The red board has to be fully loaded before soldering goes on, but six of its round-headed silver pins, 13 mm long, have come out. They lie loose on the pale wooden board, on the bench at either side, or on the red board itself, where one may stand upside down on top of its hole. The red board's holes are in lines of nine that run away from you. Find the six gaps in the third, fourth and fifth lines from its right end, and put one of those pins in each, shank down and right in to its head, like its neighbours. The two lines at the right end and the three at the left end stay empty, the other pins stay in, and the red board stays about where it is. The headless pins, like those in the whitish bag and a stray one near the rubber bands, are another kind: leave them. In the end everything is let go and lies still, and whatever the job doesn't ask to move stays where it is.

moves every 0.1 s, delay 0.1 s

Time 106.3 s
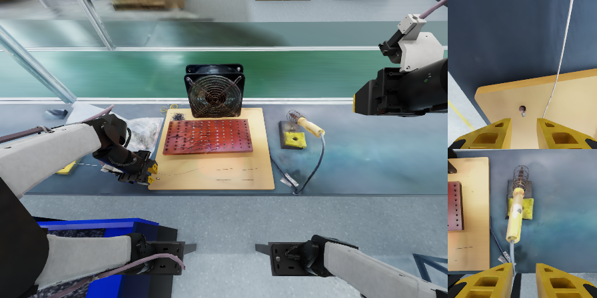C561 R573562309502586551600500497017 L440631297522597499519496598018

hold
L500505499498500499500
L501511499496500498500
L501512499496500498500
L501513499495501498500
L501512497495501499500
L501511497495501499500
L501509497496501499500
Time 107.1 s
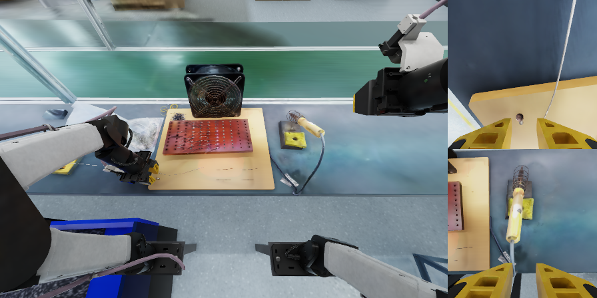C561 R573562309502586551600500497017 L440633298523597498518497598018

L501509496496501499500
L501508496496501499500
L501507496496501499500
L501507496496501499500
L501507496496501499500
L501507497496501499500
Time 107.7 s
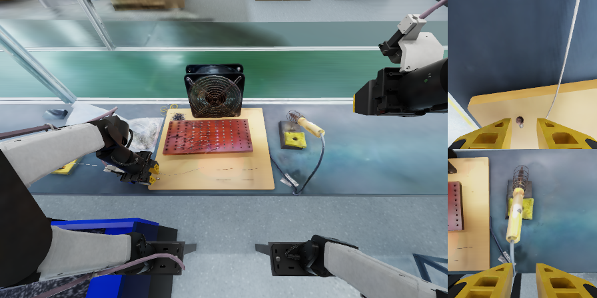C561 R573562309502586551600500497017 L441634298524597497518499598018

L501505497
L500502499
hold
hold
L500500500500500500482
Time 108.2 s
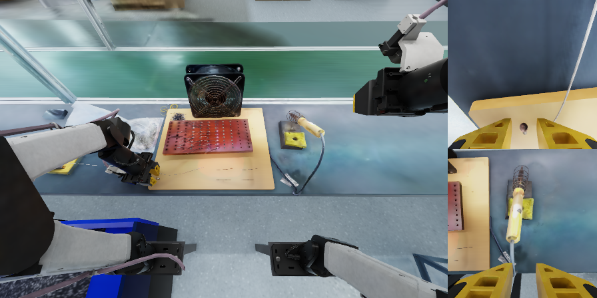C561 R573562309502586551600500497017 L441635297524597495518501598018

L500500500500500500482
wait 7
L498491505505501502496
L497482510509501503496
L497469519516504505496
L497457529521508506496
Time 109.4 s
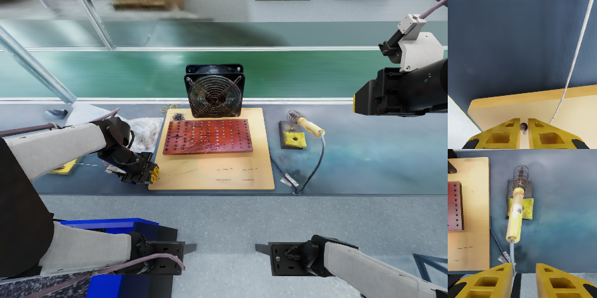C561 R573562309502586551600500497017 L441633298524597498519497598005

L503450535524517508496
L509448537524525511496
L521455539526536513496
L528461543528542515496
L536467549531546517496
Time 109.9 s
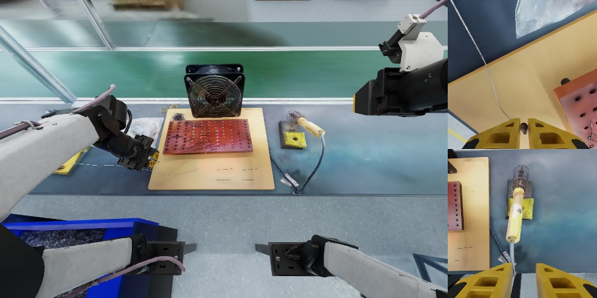C561 R573562309502586551600500497017 L444621310517597517545477586005

L541468553534547519496
L548469551536547520496
L553472548536546520496
L560477539535545521496
L564486531533543522496
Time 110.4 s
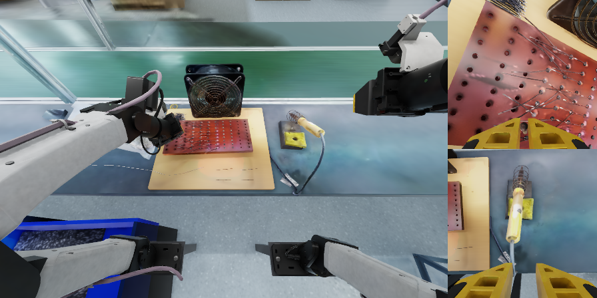C561 R573562309502586551600500497017 L467609334520580556591464519005

L568499520531540523496
L570505514531537523496
L567511509529531519496
L564515506528527516496
L548524503520519513496
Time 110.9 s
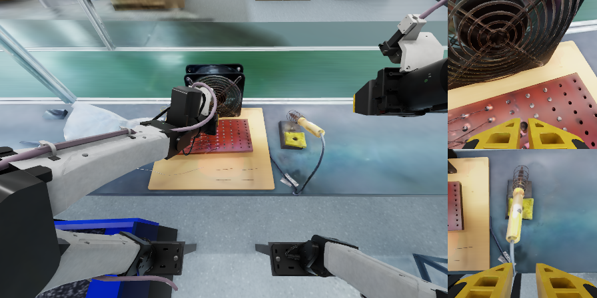C561 R573562309502586551600500497017 L497608345538553575592489461005

L536530500514513510496
L521527500508507507496
L513523499504504505496
L508514499503503503496
L507507498502502502496
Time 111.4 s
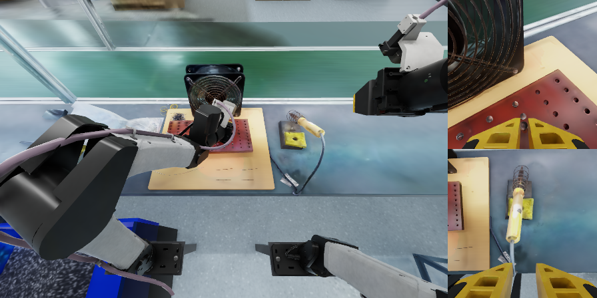C561 R573562309502586551600500497017 L506620346543548577587501451005

L506502497
L506499497
L506499497
L506498497
L506499497
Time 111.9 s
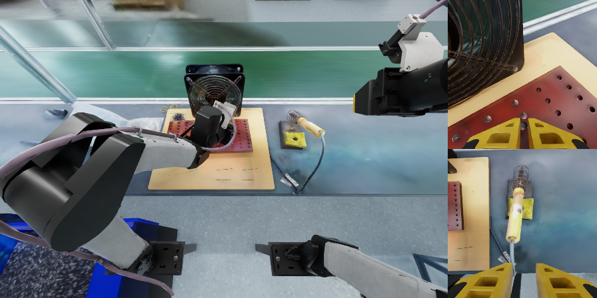C561 R573562309502586551600500497017 L507621346543548576587502450005

L505498497
L502499499
hold
hold
hold
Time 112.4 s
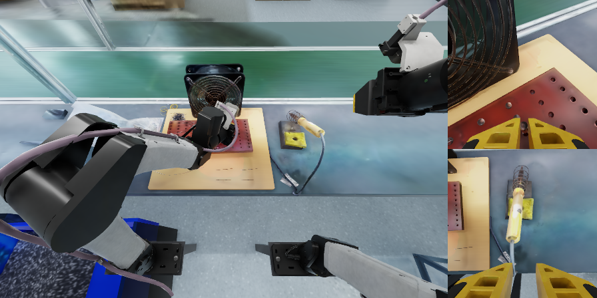C561 R573562309502586551600500497017 L508620346543548577586503449005

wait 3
L500504499499500500496
L499509498498500501496
L499510498
L499508498498500501496
L500505499
L500506499498500501496
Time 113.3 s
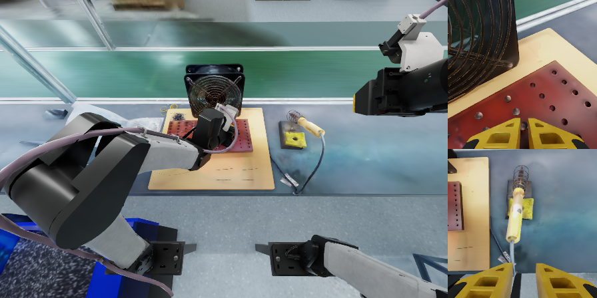C561 R573562309502586551600500497017 L507622345543549576586503449005

L500508499
L500509500
L501509501
L501509501499500500496
L501504502500500499496
L501499503501500499496
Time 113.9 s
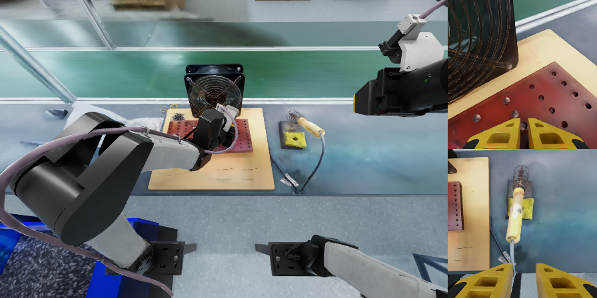C561 R573562309502586551600500497017 L508624346543548576586503449005

L500499501500500500496
L499502499498500501496
L499502499
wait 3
L499501500499500500514
L500501500499500500506
hold
hold
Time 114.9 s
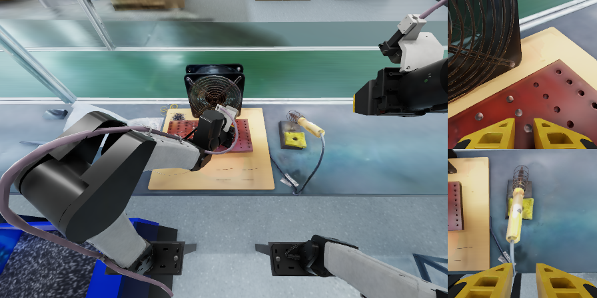C561 R573562309502586551600500497017 L507624346542548577587504450012

hold
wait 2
L501490501502500499500
L501480501503500497500
L501461501507500495500
L501442501511500492500
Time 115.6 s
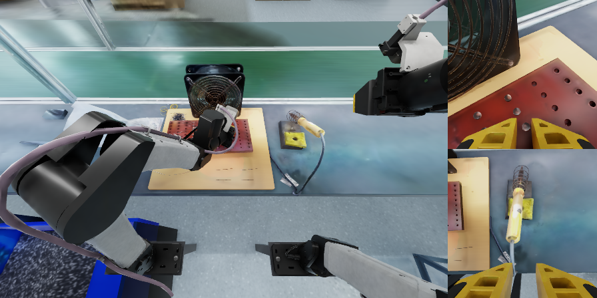C561 R573562309502586551600500497017 L507623345542550576586503450010

L497424493514501490530
L491417483514501490530
L481433467510501492515
L475451457506500494500
L472476452501500497500
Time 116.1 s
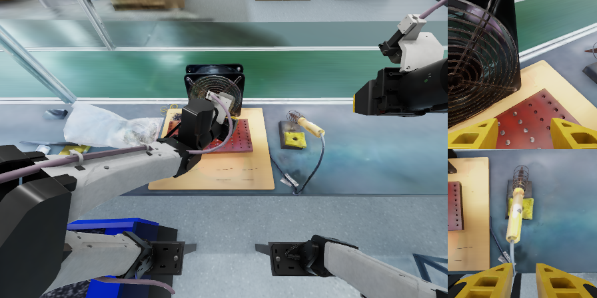C561 R573562309502586551600500497017 L502600336546539580586503450040

L473490453498500499500
L477500460497500499500
L481505467498500499500
L487506476498500499500
L490507482498500499500
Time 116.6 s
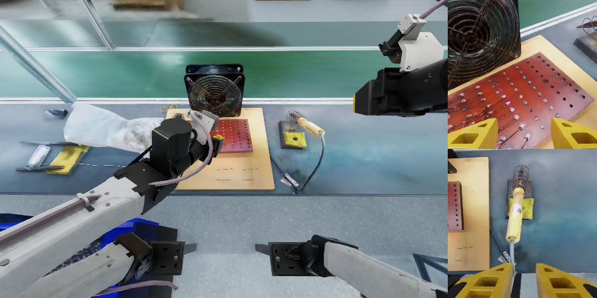C561 R573562309502586551600500497017 L492603319543547577586503449040

L495501490
L497498493501500497500
L499495496502500497500
L500493498502500496500
L501492499502500496500
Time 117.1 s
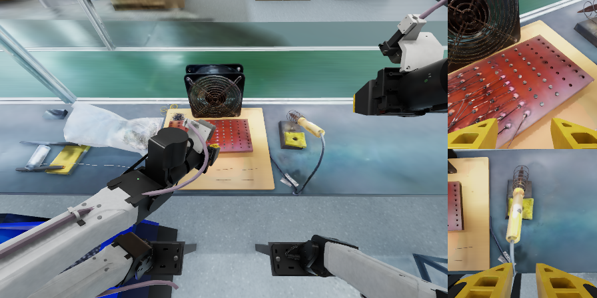C561 R573562309502586551600500497017 L490606316543550575586503449040

L501492499502500496500
L500492500502500496500
L500491500503500496500
L501493500502500497500
L501495500
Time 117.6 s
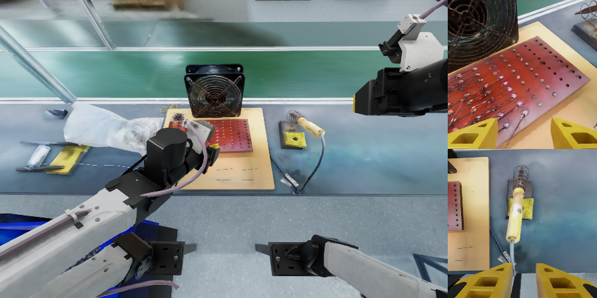C561 R573562309502586551600500497017 L491605315544549575586502449040

L500496501
L500497501
hold
hold
hold
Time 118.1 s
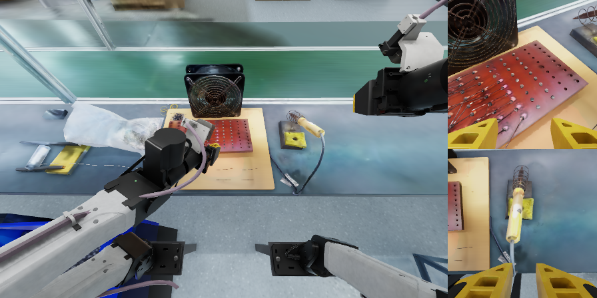C561 R573562309502586551600500497017 L491604316545547576586501449040

hold
hold
hold
hold
hold
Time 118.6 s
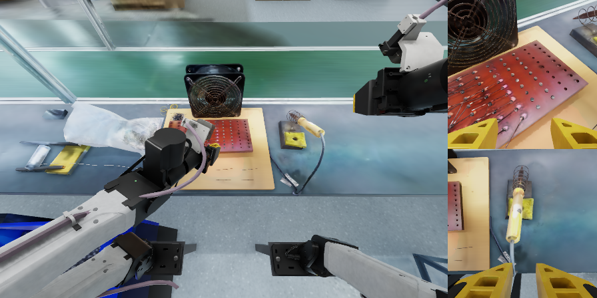C561 R573562309502586551600500497017 L491604316545547576586501449040

hold
hold
hold
hold
hold
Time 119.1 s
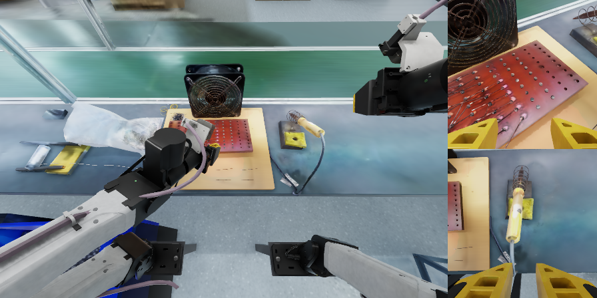C561 R573562309502586551600500497017 L491604316545547576586501449040

done
